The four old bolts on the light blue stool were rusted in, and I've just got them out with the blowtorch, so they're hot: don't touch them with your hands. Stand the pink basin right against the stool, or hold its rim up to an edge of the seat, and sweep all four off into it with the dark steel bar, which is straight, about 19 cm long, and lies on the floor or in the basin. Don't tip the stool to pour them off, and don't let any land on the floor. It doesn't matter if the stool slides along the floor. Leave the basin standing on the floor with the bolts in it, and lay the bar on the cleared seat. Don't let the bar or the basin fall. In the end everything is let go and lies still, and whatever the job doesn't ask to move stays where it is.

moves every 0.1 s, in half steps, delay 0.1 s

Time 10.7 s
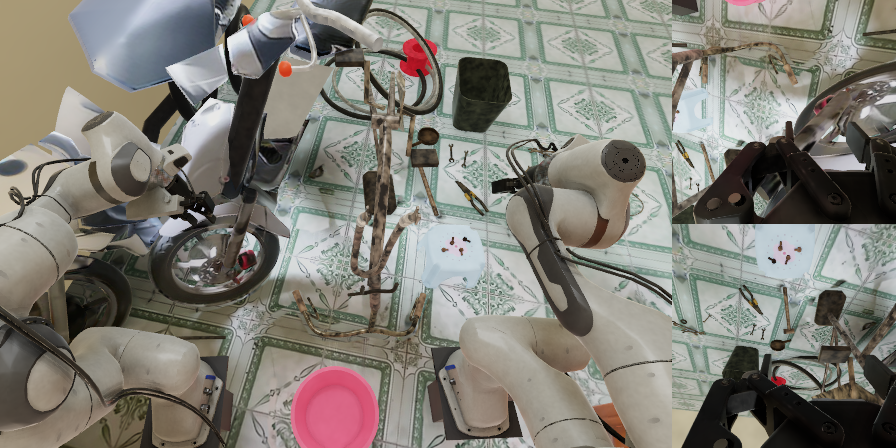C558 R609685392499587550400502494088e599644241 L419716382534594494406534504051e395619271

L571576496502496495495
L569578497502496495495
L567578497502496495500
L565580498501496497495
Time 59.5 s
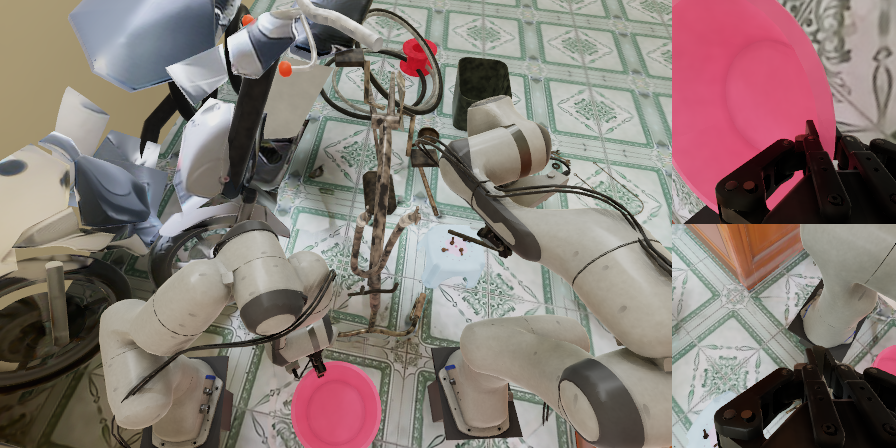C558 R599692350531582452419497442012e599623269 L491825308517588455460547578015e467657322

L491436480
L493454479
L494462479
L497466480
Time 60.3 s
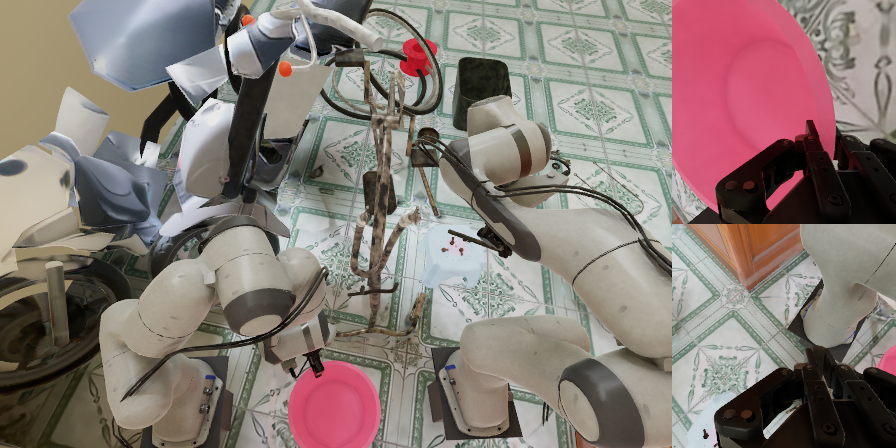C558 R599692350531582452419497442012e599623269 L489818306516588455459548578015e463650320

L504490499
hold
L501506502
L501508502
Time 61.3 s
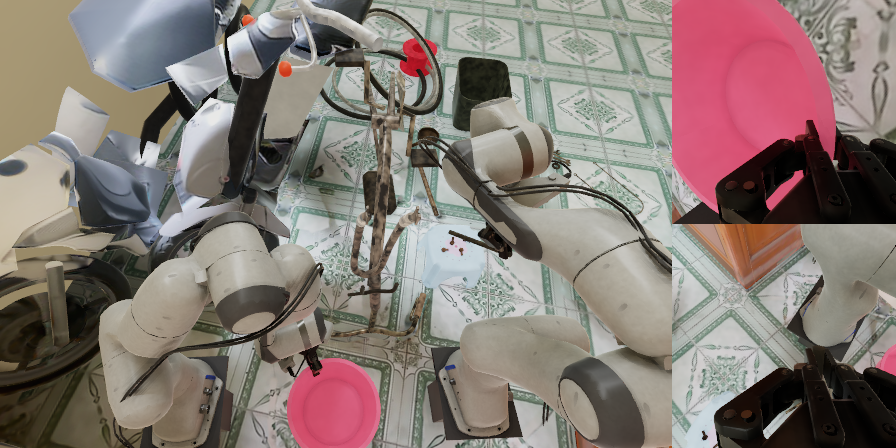C558 R600695350528583452417495444012e599623269 L485816309519588456451547573015e459647321

R514564522504512505490 L445484573501460496490
R513568525506514504490 L446478575500460494490
R511562524504512505490 L453478565502464493490
R511566526504514505490 L452478568502462493490
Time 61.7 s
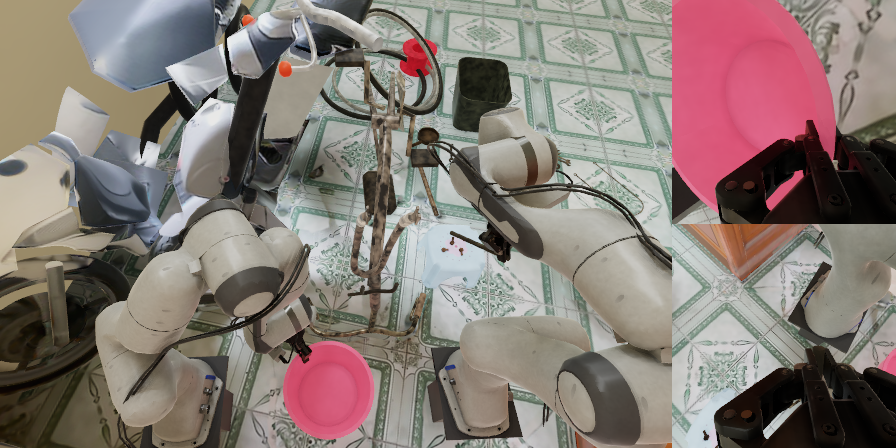C558 R602703352524585453415494447012e598623270 L478815318526587459438548563015e456646326

R512568528506514504490 L449478571502460495490
R513572529506516504490 L447478576504458494490
R515574529506516504490 L442478582504456494490
R514574527506516504490 L444476586504454494490
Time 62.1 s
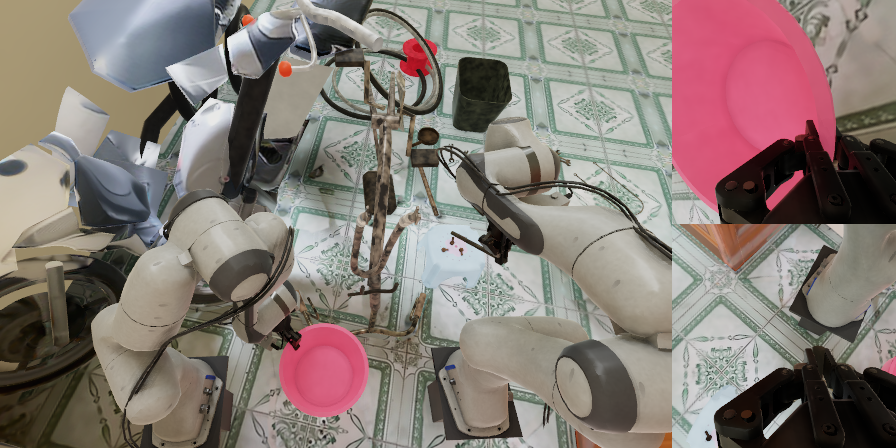C558 R605713355517587454412492452012e598621273 L469813329535587466425548546015e449644332

R514574527506516504490 L444476588505452496490
R514574527506516504490 L447478589507450495490
R514576527504516505490 L449478590508448497490
R514576527504516505490 L454480593506446498490
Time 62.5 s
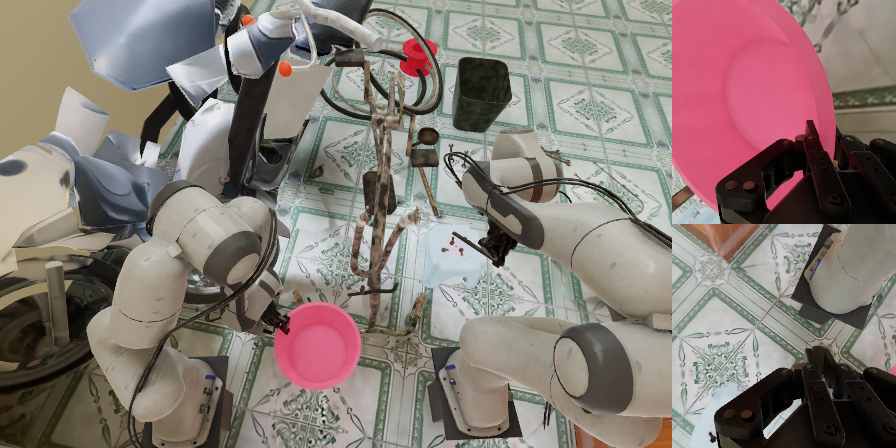C558 R607723358512589456410491458012e598620277 L461811341542587476417548528015e443642336

R515576529504516505490 L458480596506446498490
R515576529505516502490 L466482601506444500490
R515576529505514502490 L474484605508442499490
R514578527505514502490 L492486609509442501490
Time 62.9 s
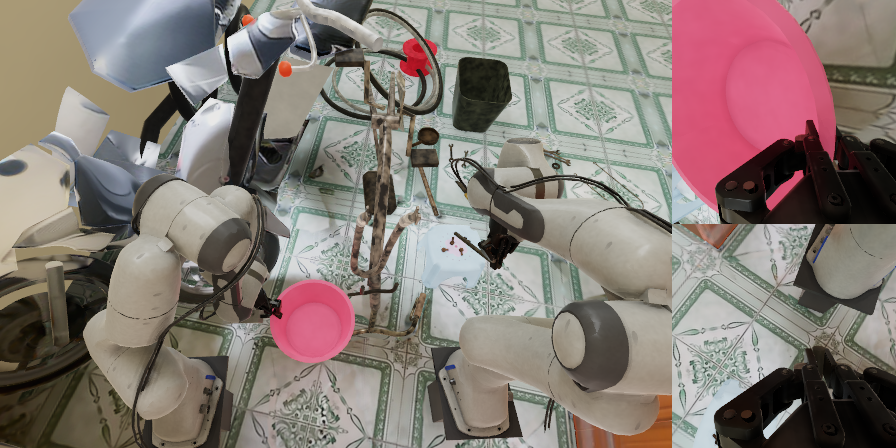C558 R610733361506590458407489464012e599618283 L456809354547588489412548506015e438641339

R514578527506514504490 L506490612510444503490
R516578526506516504490 L525494612508450504490
R516578526506516504490 L535498611507454508490
R515578524505516502490 L540504605506458511490
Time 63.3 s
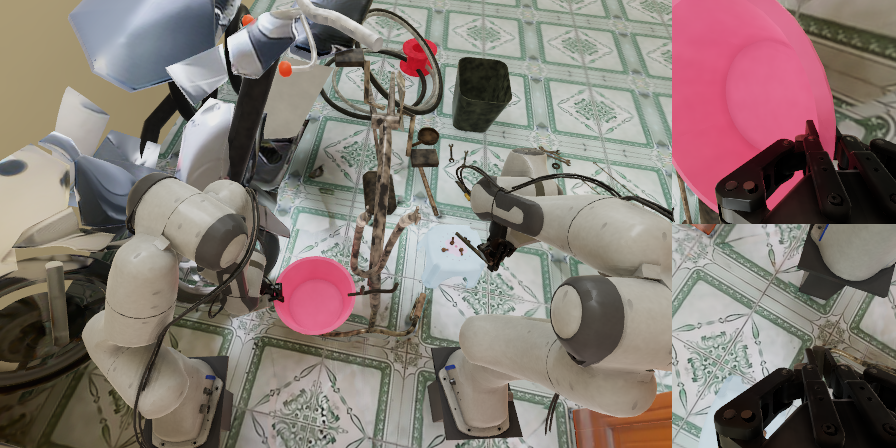C558 R613743364501592461406488469012e600617290 L459807368550587503415550484015e437640339

R515578524505516502490 L549512595506466511490
R515580524507514502490 L557520584504474511490
R515578524507514502490 L560526578503478514490
R515580524507514502490 L563532575503482514490
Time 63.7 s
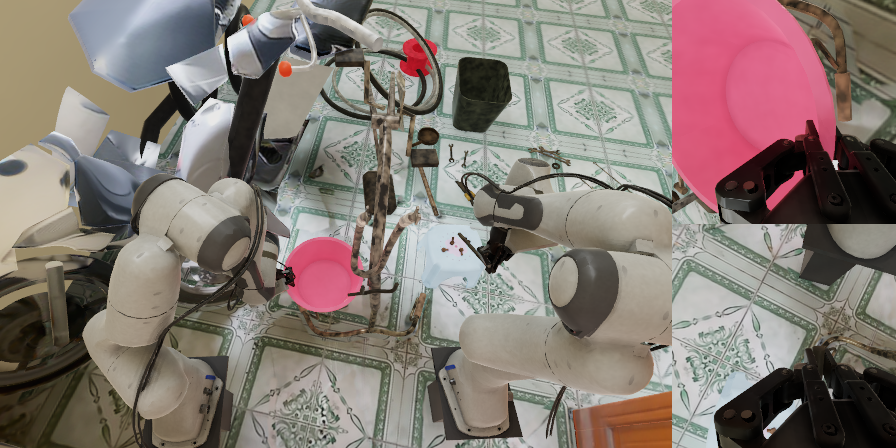C558 R615751367497593465404487474012e601616297 L467805379549586511417550474015e439641339

R515580524507514502490 L567536574503486514490
R517580524507514502490 L566538572502488512490
R516582522506514500490 L567540574502494512490
R518582521506514500490 L565542575502498512490
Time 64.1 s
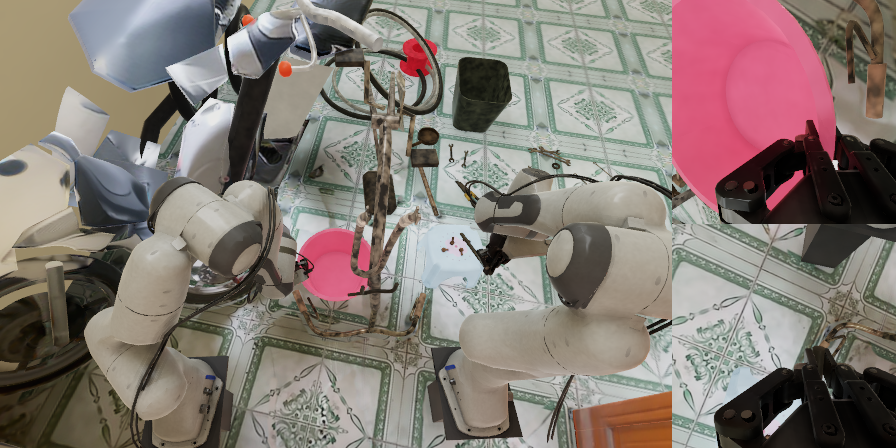C558 R617762371493595470403487482012e603616308 L481807388547587513419549469015e444647341

R518582521508514499490 L565544575502500512490
R518582521508512499490 L563546575501504510490
R518582521510512499490 L565548576503508509490
R517582519509510497490 L564550577503510509490
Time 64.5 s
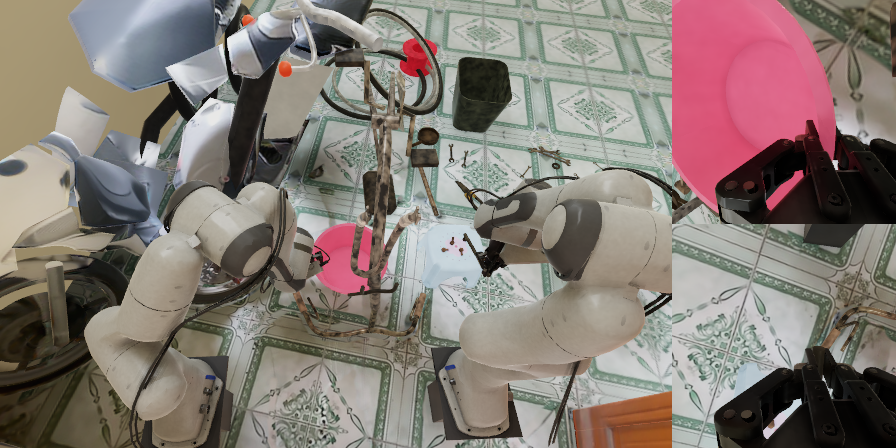C558 R620771374491596475401488488012e605617317 L491810395548587511417549472015e448652343

R519584519509510497490 L562554580503512508490
R519584517509510497490 L563556582503514508490
R521584516509508495490 L561558582504514505490
R521584516511508494490 L563560582503516503490
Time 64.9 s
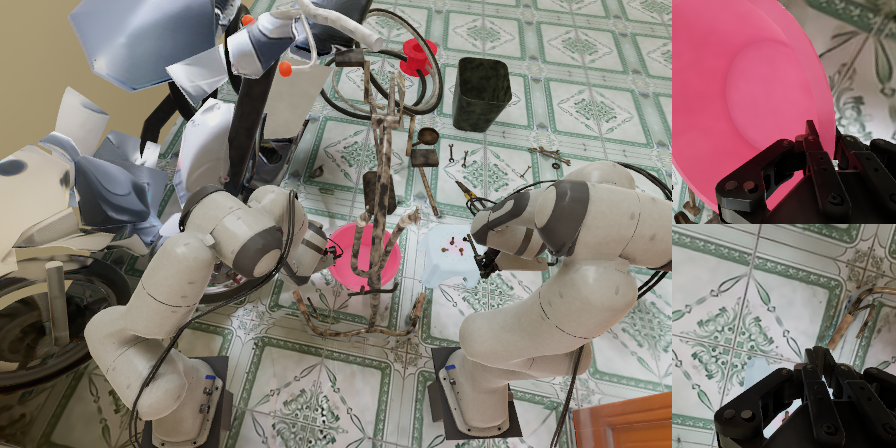C558 R623782377491598482401491496012e607621329 L503814403547588505414547480015e451661346

R519586519510508492490 L565564581503518501490
R516586520510506492490 L569566580502520499490
R513588519508506493490 L568570578502518499490
R512592521508504493490 L568576578502518499490
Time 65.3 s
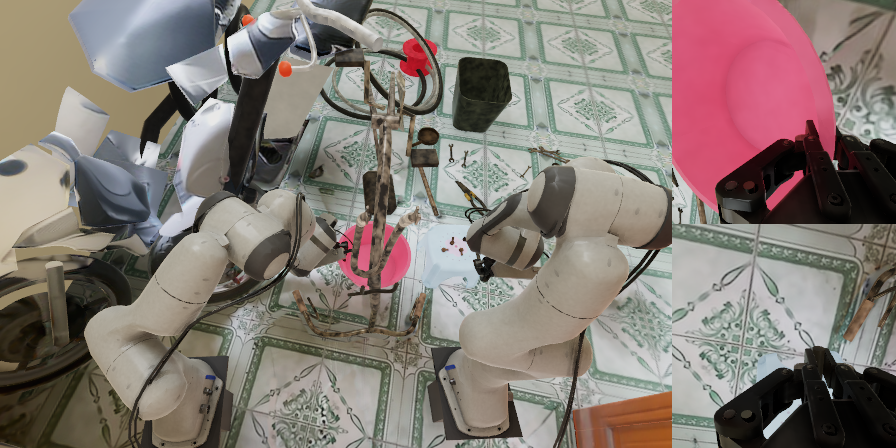C558 R626791379494599488400494502012e608625339 L512819409548588499413547488015e454670349

R512588521508504493490 L565576570502516499490
R509588520506502494490 L560574561504514501490
R506584517504502494490 L553570553504510501490
R501572515 L541560545506506500490
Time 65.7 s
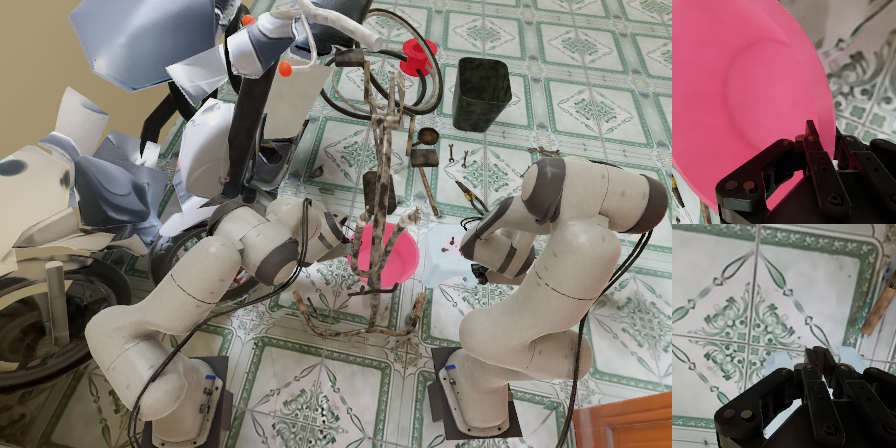C558 R629802380498600493400499506012e612633351 L522826415548587493412548496015e457683351

R498564513 L537552538506504500490
R496554512502498499490 L532544535
R494548513 L529538532
R493542511502500499490 L523534530
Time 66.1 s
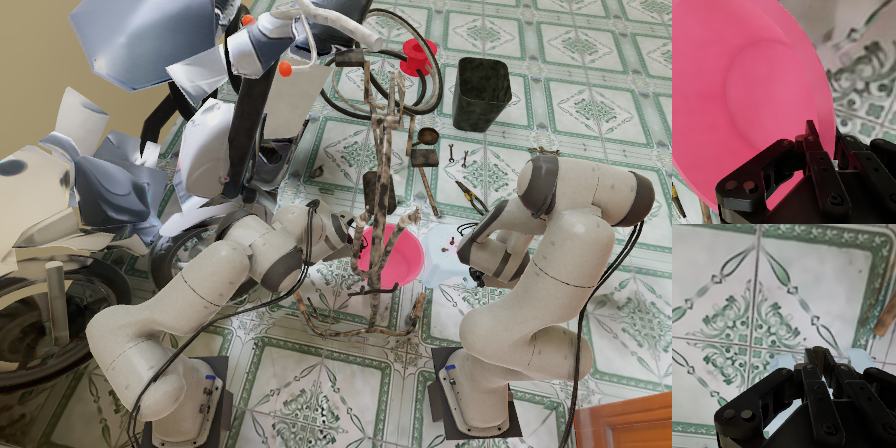C558 R629808381499600493400500507012e614639357 L526830417548587492412548498015e459690351

R491538510 L520530527
R490534508 L519526525
R488534508 L519524525
R488532508 L517522524
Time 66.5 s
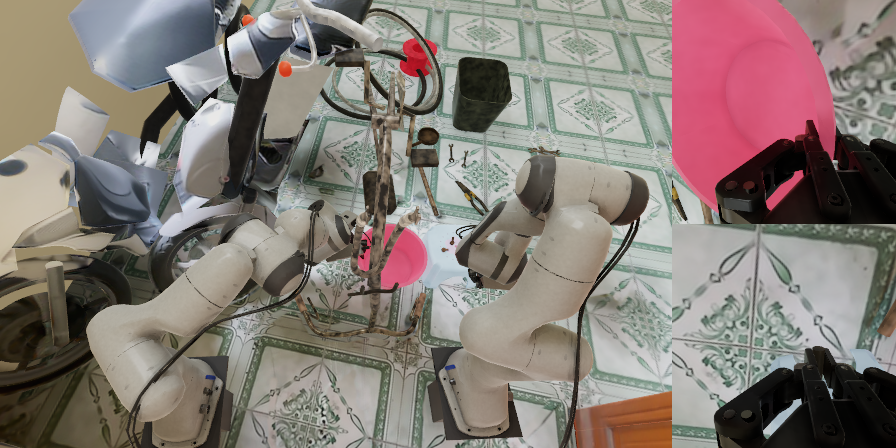C558 R630812381500600493400500508012e616642360 L530832418548587492412548498015e460693351

R488528508 L513522523
R489522506 L506520521
R489518506 L501520521
R487516507 L501520521
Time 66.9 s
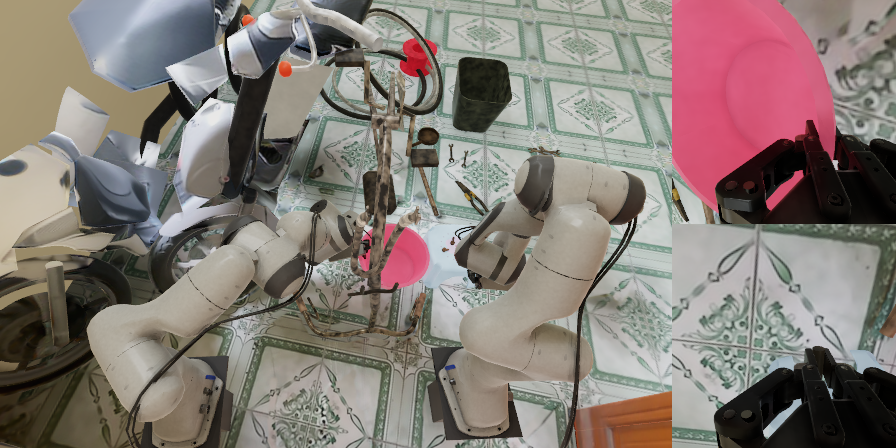C558 R630813382500600493400500508012e616644361 L531832418548587492412548499015e460695350

R487514507 L501520521
R489514504 L501518521
R492510503 L500518517
R498506501 L500512513
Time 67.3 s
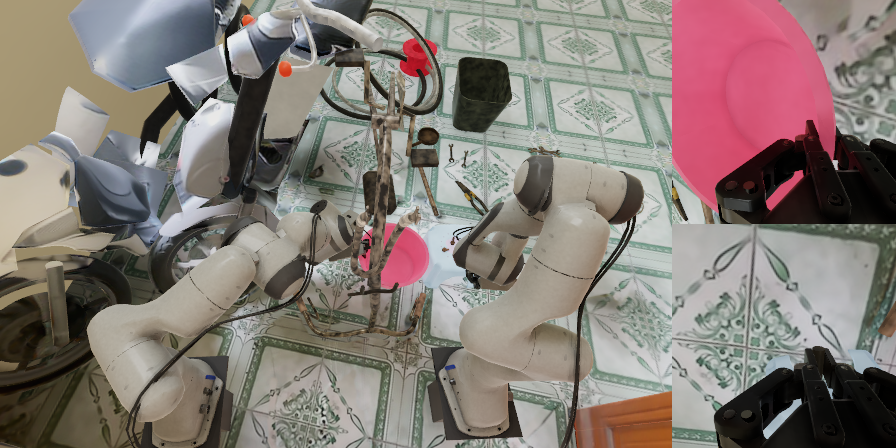C558 R628815382499600494400500507012e617645362 L531834419548588493412548499015e460697350

L501506508
L502500506
L501496504
L503496501
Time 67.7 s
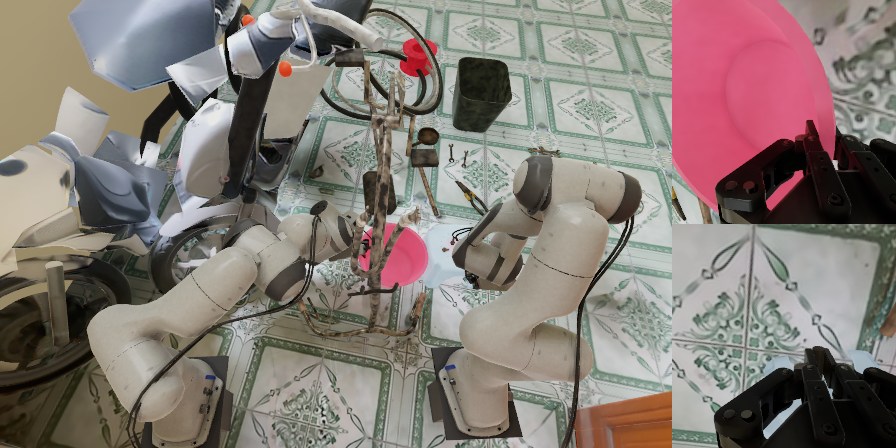C558 R629815382499600494400500507012e617646363 L531835420548588494412548500015e460699350

L502496499
hold
hold
hold
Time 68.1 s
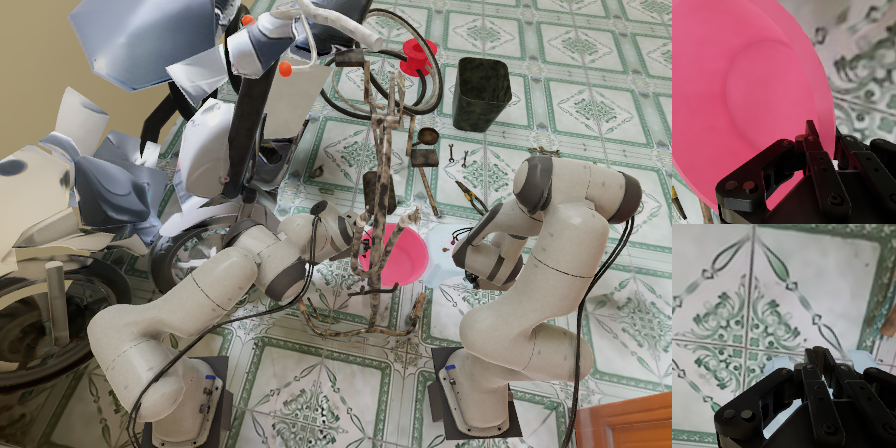C558 R629815382499600494400500507012e617646363 L531835420548588494412548499015e460699350

hold
hold
hold
hold
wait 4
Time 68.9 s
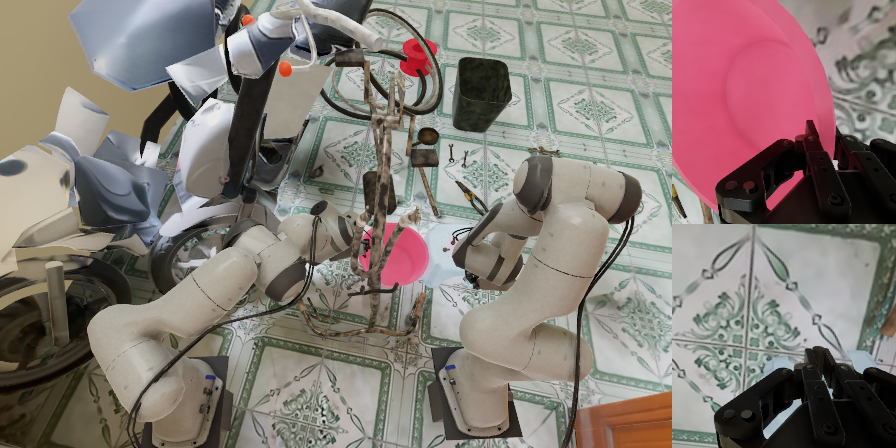C558 R629815382499600494400500507012e617646363 L532835421548587494412548499015e460699350

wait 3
R499498496
R499500496
R499508496 L500498500
R501518497496500501490 L503498501
R501524497 L503492501
R502530499 L504486501
R483528500496502499490 L504482501
R467528501496506499490 L502480499
R440524504494512500490 L501482497
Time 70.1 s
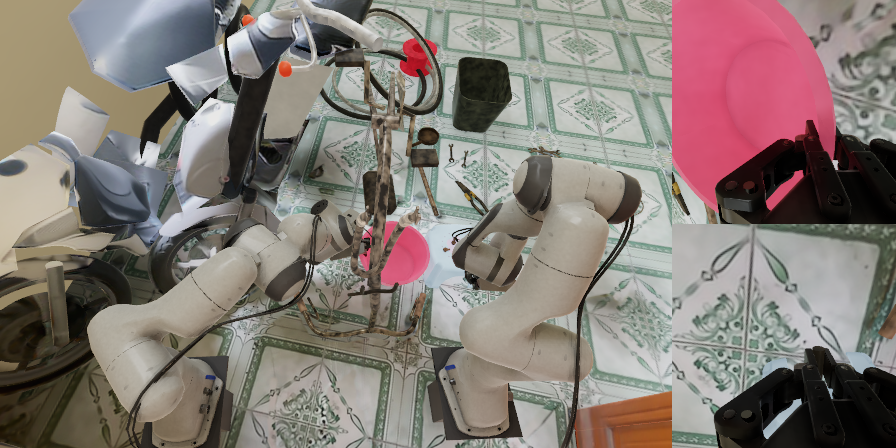C558 R627816382499600493400500507012e615646363 L532833421549587495413549499015e460698350

R419522505494518500490 L499486496
R407520501494520500490 L498490494
R403520496492522501490 L496496495
R404520492494522502490 L496498495
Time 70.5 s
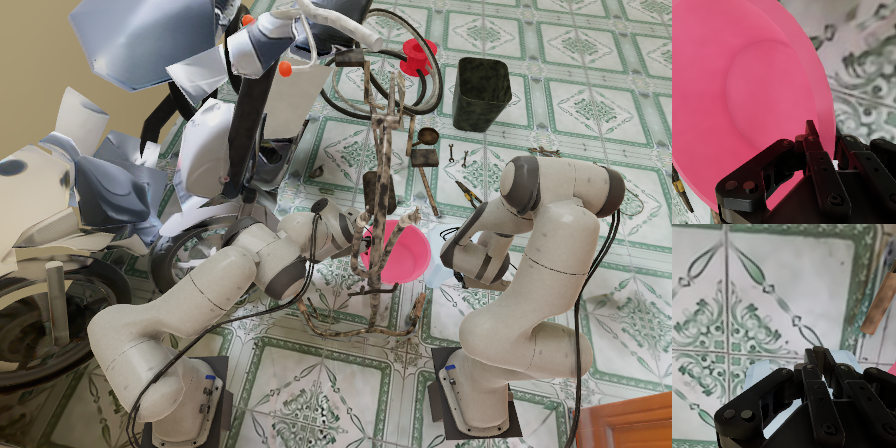C558 R615816383499600492401500515012e609647365 L533831421549587495413549499015e460696350

R405518489494522502490 L496500495
R407518489494522502490 L496500495
R409518490496524499490 L497500497
R436518493497470503490 L497500497
